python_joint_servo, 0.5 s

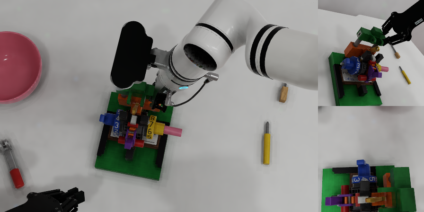R joints 92 91 4 57 -62 43 -24, 411 -13 135, 13 22 -97, 95 -30 6, 22. L joints -56 -68 49 -104 95 68 -21, 233 133 172, 37 -77 -53, -48 -64 60, 12. Camera 102 9 1035, 30 -3 -95, -9 -100 0
right.servo_j([1.600, 1.583, 0.078, 1.003, -1.078, 0.759, -0.419])
right.gripper.move(0.022)
left.servo_j([-0.983, -1.187, 0.859, -1.819, 1.655, 1.183, -0.366])
left.gripper.move(0.012)

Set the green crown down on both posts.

right.servo_j([1.595, 1.598, 0.076, 0.987, -1.083, 0.758, -0.424])
right.gripper.move(0.034)
left.gripper.move(0.010)
